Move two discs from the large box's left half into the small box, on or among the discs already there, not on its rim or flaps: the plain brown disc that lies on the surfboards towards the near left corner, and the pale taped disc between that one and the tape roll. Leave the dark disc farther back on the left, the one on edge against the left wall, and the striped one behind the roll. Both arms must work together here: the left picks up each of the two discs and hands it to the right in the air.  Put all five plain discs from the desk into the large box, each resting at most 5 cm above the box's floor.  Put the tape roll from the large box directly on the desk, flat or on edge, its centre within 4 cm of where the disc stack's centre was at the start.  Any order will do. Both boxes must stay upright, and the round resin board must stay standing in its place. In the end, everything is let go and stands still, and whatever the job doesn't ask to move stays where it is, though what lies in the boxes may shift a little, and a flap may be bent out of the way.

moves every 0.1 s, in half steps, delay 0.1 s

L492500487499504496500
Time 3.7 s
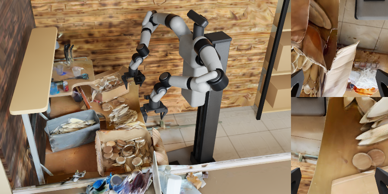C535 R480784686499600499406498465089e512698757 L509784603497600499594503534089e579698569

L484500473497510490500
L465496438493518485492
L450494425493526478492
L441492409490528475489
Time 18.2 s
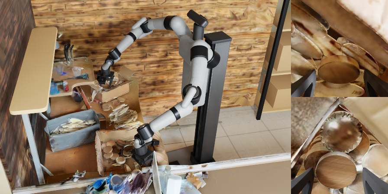C535 R434795709492600502401492514058e502704748 L498811543518598490570480431059e553722575

R513418500497502497500 L506512502501500498460
R517414493493502495500 L505510504501500498460
R526428475480504491500 L506508502501500498460
R531442460467508486500 L506508500501500498460
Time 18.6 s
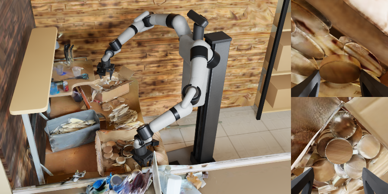C535 R436778706495600495401496515058e506696751 L497812544518598491569481431048e553722575

R534466453464506483500 L504490501500498500460
R537484450464504483500 L504472501
R540496447462504480506 L503430499
R533494448464506483506 L496392488
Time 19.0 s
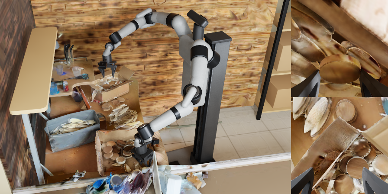C535 R443772695506595468402513518060e509694754 L498808546519598493569482430048e554718574

R528490451463506485505 L488372492499498502490
R532490448462506486500 L487374506505498504490
R531492449463506485500 L484398545518498509490
R531492449463506485500 L476418572529494513490
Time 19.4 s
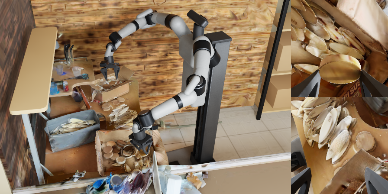C535 R448770685512583446405525517065e510696756 L495786549516599498571488431048e557706573

R529492449463506485500 L473446594538492514490
R531492449463506485500 L471468604541492515490
R532490448463506485505 L471482611545492516490
R531488449463504485505 L471482611548490515490
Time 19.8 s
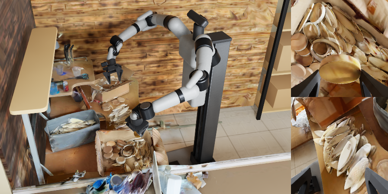C535 R453767674518564425409540512066e510700758 L488775570503596527573516434048e560701572

R529488449463504485500 L473486611546490514490
R532488448463506485500 L474488614546490514490
R532488446463506485500 L473484616548490515490
R532490448463504485500 L473486611548490515490
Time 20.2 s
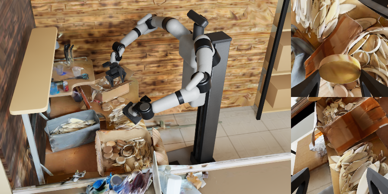C535 R458764663519540410414550504069e511705759 L480769594489581558573546449048e562703571

R528492451466504483500 L472486613546492514490
R533492450467502484500 L471488615547492512490
R529492461474502489505 L471484617548492515490
R523494470480500491505 L470484619548492515490
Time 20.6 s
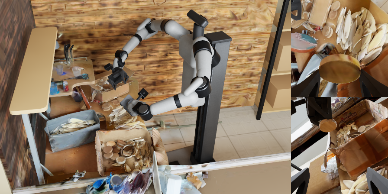C535 R462762655518517403418557495070e510711758 L474765616475555580569568474048e562710571

R517494476484500492500 L477490600538494512490
R516494478484500492500 L479490582533496510490
R513494488489500494500 L484490558524496509490
R511496493495498496500 L488494547517496506490
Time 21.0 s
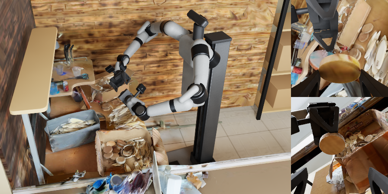C535 R464762651517507402420560490073e510715758 L469762634468530590562578496048e559719573

R508496494 L493498525509498503490
R508496496 L499500510e502516501
R508496496
R508496496 L504504501
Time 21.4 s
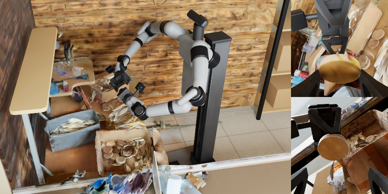C535 R464762650517506402421560490073e510716758 L467761639466523591560580502048e558723574

R508496496 L504506501
R508496496 L502504501
R505496498 L503504499
R503498499 L503504499
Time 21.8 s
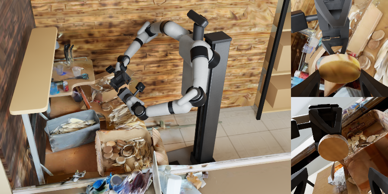C535 R465761650518506402421560489073e510716758 L467761639466523591560580502048e558724574

L502504501
L502504501
L502504501
L503504499
L504504499
hold
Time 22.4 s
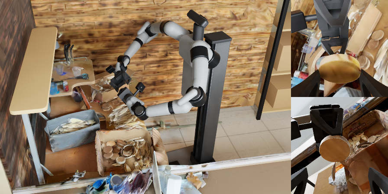C535 R465761650518505402421560489073e510716757 L467761639466523591560580502048e558724574

hold
R504498482
R508494465502502501500
R513492447
R515490441504502501500
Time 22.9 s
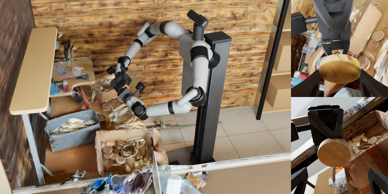C535 R467761644517505402421560489073e509718756 L467761639466523591560580502048e558724574

R510496455
R509500469
R503506486504500501460
R501506496504500501460
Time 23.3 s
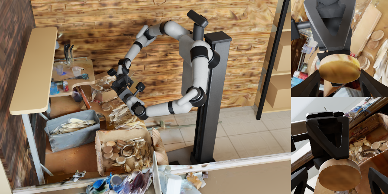C535 R469759637517504401421561489059e507720753 L467761639466523591560580502048e559724574

R497508501504500501460
R499506502504498501460
R502504501502498501460
R502504501502498501460
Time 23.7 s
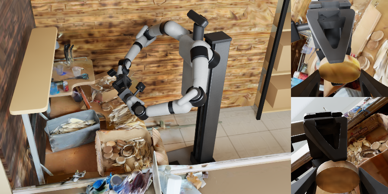C535 R468759637516505401421561490048e507720753 L467761640467523591560580502048e559724574

R502504501
hold
L497500501500500500523
R502504501 L497500501500500500523
L499500502500500500520
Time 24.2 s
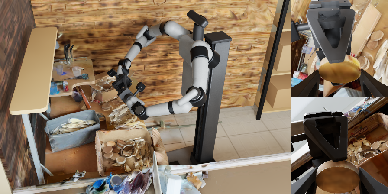C535 R468760637517505402421561490048e507721753 L467761639467523591560580502058e559724574

hold
hold
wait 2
R495500520 L508494484
R493498538 L511490468
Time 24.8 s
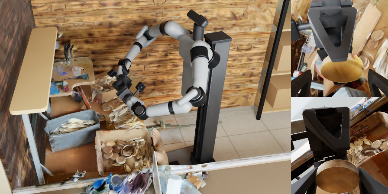C535 R469760637517505402421561489048e507720754 L467761639466523591560580502069e559723574

R482500574512496508490 L522492432487502495500
R474502597519490518490 L526494405476502491500
R465502592530482528490 L519500399461502490491
R463510580537478532490 L515512412452504487491
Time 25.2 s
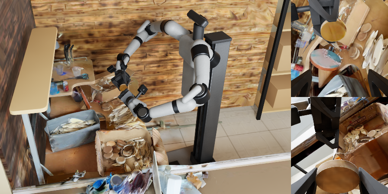C535 R465763654524521405416554491048e509712757 L472761623470539587565575489065e562715571

R467506569537476532490 L515518423448506484490
R469506568537476532490 L511516423448504484495
R466508571537478532490 L511516421448506486491
R466506571537478532490 L513518417446506485494
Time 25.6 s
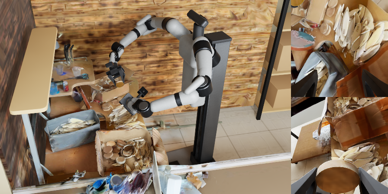C535 R459766668532552421408536487048e510704758 L475766608480571568571558460052e564705571

R466506571537476532490 L514518420448504484491
R466508571537476532490 L515516423448504484494
R466508571539476533490 L514518420448504486491
R469506570537476532490 L512520419448506486494
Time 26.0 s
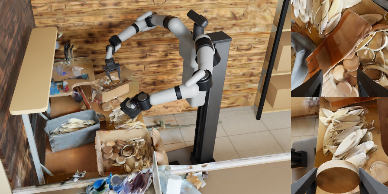C535 R453769683528579445404519478048e510699758 L478770591491593536575530441039e563699572

R469504568537476534490 L512530419448506484491
R474510567537474532490 L512538424449506482494
R476510566536472530490 L511566434460506486494
R475508563536472530490 L509586439469504491500
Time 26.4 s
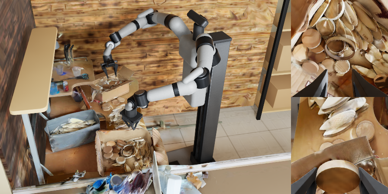C535 R446771696516594470406505467048e511696758 L481777576502600505575502434029e561698573

R474520565538472531490 L507594464487502495500
R473530563538472531490 L505588487
R479564541526480522490 L501562496
R482588521514486514490 L498538499
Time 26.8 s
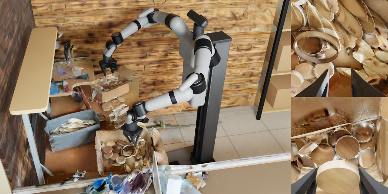C535 R439776711497600498413496452048e512695758 L483795567506600494574492434027e557706574

R495592502505492504490 L496514501
R505582491 L493502502
R501550490 L495498502
R500532494 L495498502
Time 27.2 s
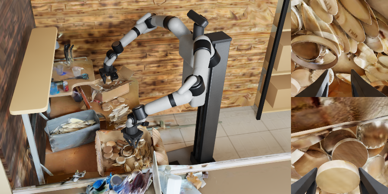C535 R437792713493600503415496448048e509702757 L483798567506600495574492434027e556708574

R502516494 L497498503
R502506494 L497498503
R502504494 L497498501
R502504494
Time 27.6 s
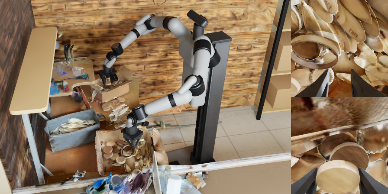C535 R437794713493600503415495448048e509703756 L482798567506600495574492434027e556708574

R501504496
R501504496 L497498501
R501502496 L497498501
R502502494
R502502494
R501502496
R501502496
R501502496
R501502496
R502502494
R501502496
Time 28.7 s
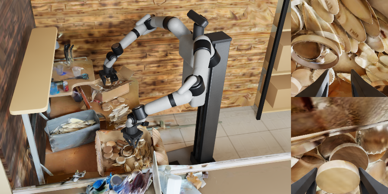C535 R437794712493600502415495448048e509704756 L482798567505600495574493433027e555708574

R501502496
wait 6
R502502501500500500514 L498520499497500497500
R502502501500500500512 L496540499492498493500
R502500501500500500511 L499558502494498492500
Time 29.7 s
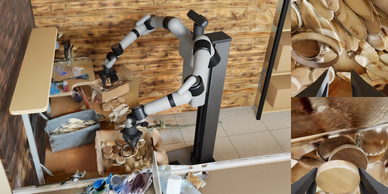C535 R437795712493600502415495447053e509704756 L481800566506600493574491433027e554710575

L505564504496500492500
R501478503 L506546500
R503458503 L503526503
R514418497502500501500 L499514502
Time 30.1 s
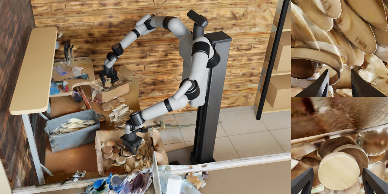C535 R438793712492600502415495447059e510701757 L482811567510599491574486434027e551716577

R521386488504500501500 L500512500
R540412453516500510500 L500508500502500501474
R557456423526500518500 L502506501502500501474
R580500389529494515500 L502502501500500500488
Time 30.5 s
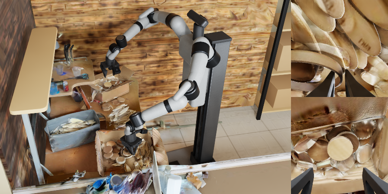C535 R443777707487599510416494447059e512694756 L482811566509599491574487434008e550717577

R574508382528492516500
R549540411534490523500 L503504499
R532572435539486527500 L502502501
R505580485533490520500 L504484499
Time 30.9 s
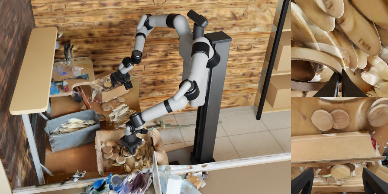C535 R457787688469588537421497439059e502701743 L482811566509599491574487434004e551716577

R481562512524490515500 L504464499
R460506535512498513500e496484482 L503424497
R468472535502502505500e506458506 L502394488
R470446525 L510376478497502503497
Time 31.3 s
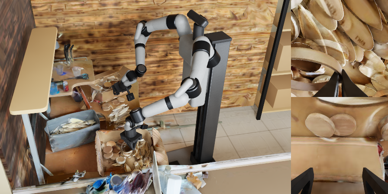C535 R455795692462581544424501435059e498705735 L482802568509599493573488433004e553711575

R468442525 L523376472498504506497
R471452532 L547388453499508508497
R473458535 L560398441500512511497
R473470533 L568410435502514513497
